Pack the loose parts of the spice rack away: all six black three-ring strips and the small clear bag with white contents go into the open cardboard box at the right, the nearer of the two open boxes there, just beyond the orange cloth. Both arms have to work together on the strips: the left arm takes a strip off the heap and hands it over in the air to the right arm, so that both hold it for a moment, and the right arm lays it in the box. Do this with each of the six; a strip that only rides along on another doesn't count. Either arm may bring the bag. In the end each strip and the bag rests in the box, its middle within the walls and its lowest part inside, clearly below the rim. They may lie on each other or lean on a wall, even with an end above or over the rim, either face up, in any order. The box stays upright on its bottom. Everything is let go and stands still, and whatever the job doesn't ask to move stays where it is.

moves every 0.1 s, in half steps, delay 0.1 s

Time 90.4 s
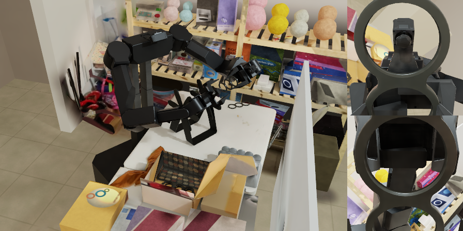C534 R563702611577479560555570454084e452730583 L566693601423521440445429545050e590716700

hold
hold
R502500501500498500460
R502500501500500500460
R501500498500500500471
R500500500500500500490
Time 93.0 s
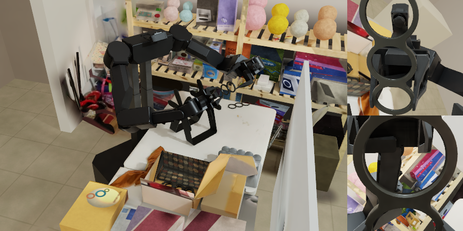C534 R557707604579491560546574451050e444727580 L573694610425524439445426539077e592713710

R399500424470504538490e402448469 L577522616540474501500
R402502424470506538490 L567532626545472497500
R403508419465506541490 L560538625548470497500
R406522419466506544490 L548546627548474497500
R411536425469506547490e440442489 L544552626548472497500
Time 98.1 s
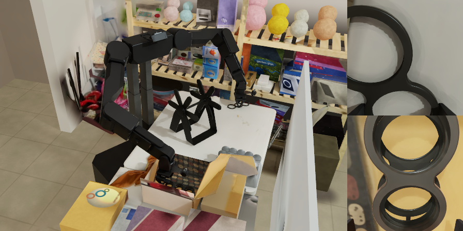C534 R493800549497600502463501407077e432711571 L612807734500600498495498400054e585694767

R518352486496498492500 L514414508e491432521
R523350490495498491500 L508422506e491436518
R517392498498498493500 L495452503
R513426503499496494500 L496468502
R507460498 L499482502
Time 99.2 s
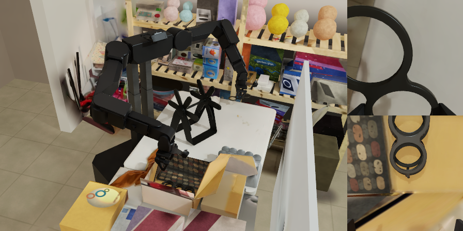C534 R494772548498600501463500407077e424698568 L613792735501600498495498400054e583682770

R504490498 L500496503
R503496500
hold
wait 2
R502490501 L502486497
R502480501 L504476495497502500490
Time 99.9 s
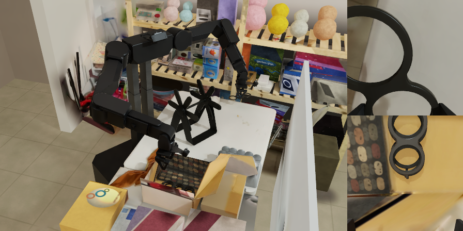C534 R495770547499600501463500407077e423696568 L613791735501600498496498400054e583680770

R506460505503500492500 L506448482492508501490
R509446507506502489500e487460497 L511426473487512500490
R513430513511502486500e482452496 L515396451478518498490
R516420515514500483500 L514380443473524499490
R520428526520500475505 L508376428468528498490
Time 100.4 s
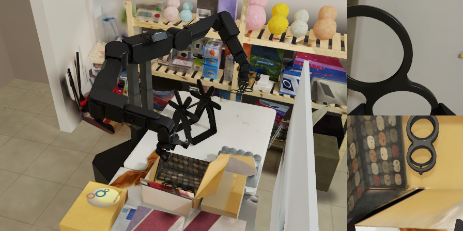C534 R497759550506600507462509408077e421691568 L614778731498599490488490401054e582670771

R525430530522502472505 L504382420467530500490
R529434531525502471506e480482502 L494390404463532502490
R534438534525502471500e486482502 L492396400462530500490e481506528
R534442531521504473500 L489400395462532500490e488530529
R534450541525502471500 L487404383460532499490
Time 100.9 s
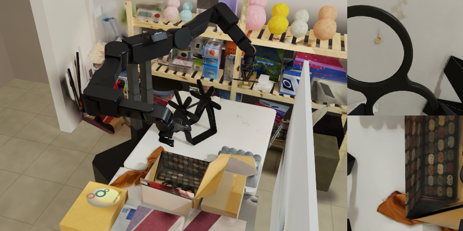C534 R505741558531590530466540415083e416686568 L613748710488592462463461416054e576657774

R538452545526502470500 L472428384464534504490
R537460547527502473500 L473420375459534501490
R536470551528502474500 L476416372457532500490
R541468552527502473500 L473420372459532501490
R544468555527500473500 L468424369459532504490
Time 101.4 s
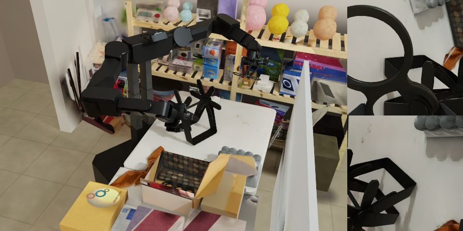C534 R517723570558566548480569430084e414690569 L606724679470574440441436451054e580675774

R549470561529498472500e518576506 L468424369456532504490
R555474566529498472500e531596509 L467428370456530504490
R562474574530496468500 L465434373461530505490
R557470570529496469500 L457438373461532505490e532590368
R556470564528498471500e545590520 L454444370461530505490e525580357
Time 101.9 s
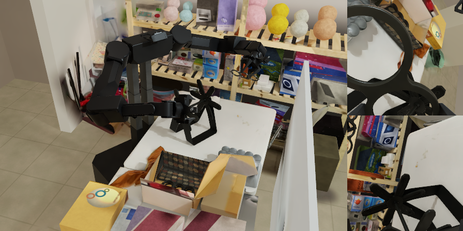C534 R528713582573534559500587450084e417706571 L595706648448550431435424494054e590701752

R555476566531498471500e554608532 L446448368461530508490
R561478571533500467500 L446452374464530504490
R560480570529498472500 L436466377471526505490
R560472570527498473500e576596552 L429482376478522506490
R565474569524498476500e589600562 L427490395483518505490
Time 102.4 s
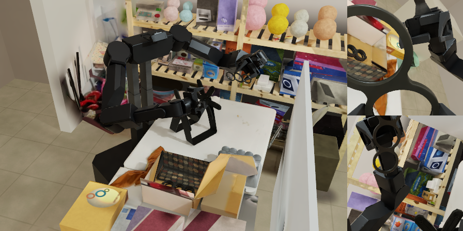C534 R542704595579500562524593471084e429724577 L580695618429527435441427535054e593714719

R571478575526498477500 L433492410489512504490
R566486564515500487500 L451498439494508501490
R561488552509500492500e578546553 L464498455
R550496544e571542553 L481500472
R543494536511498499500 L489500484
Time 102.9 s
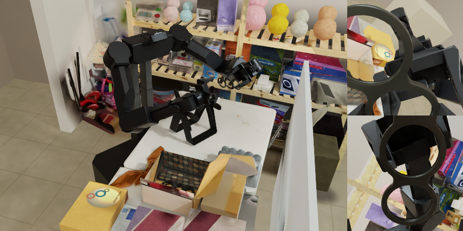C534 R556697609577480561538591481084e447738588 L567693602423521439445430545054e590717702

R529510518 L495500491e504486498
R522514507e525518527 L495500491e506486499
R517512508e522520527 L498502496
R511502509507500498500 L505500497
R506514505 L505500497
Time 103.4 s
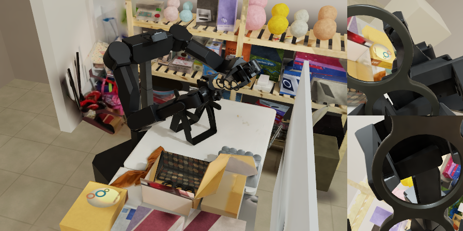C534 R561695613577479561538591483084e455742593 L566693601423521440446429546054e590716701

R508516503
R508514503
R508514503
R508512503
R506506502
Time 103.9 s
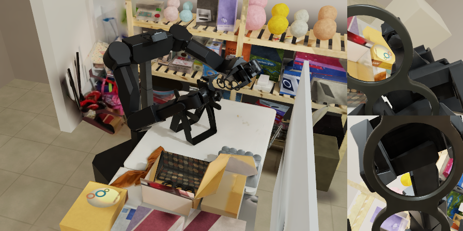C534 R561697613577479560538591484084e455743594 L566693601423521440446430545054e591715701

hold
hold
hold
hold
R500500500500500500460
R500500500500500500460
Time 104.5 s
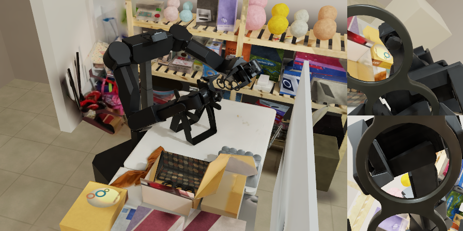C534 R561697613577479560537591484077e456743595 L566693601423521440445430545054e591715701

R500500500500500500471
R499498502500498500490
R499498502500498500491
R499498502500500500491
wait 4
L500500500499500502514
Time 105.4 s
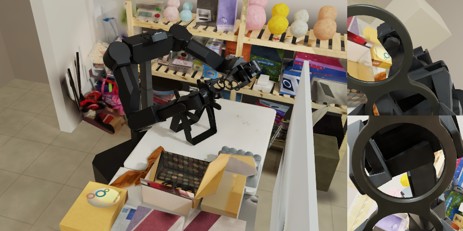C534 R562697613577479560537592484050e456743595 L566693601423521440445430546054e591715701

hold
L500500500500500500496
L498500499500500500488
L498500499500500500494
hold
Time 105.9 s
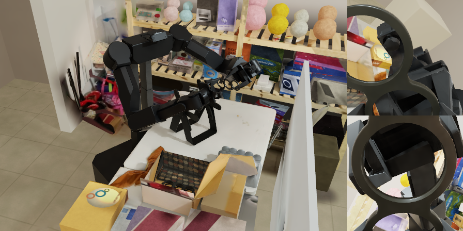C534 R562697613577479560537592484050e456743595 L566693601423521440445430546055e591715701

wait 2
R497498498 L500498503500500500513
R495498496 L503498502500500500513
R480500484498500503490 L519498515501500498518
R467500471496500505490e478506498 L536500526502498497512
R442502444487500510490e456498481 L562504551508490493506
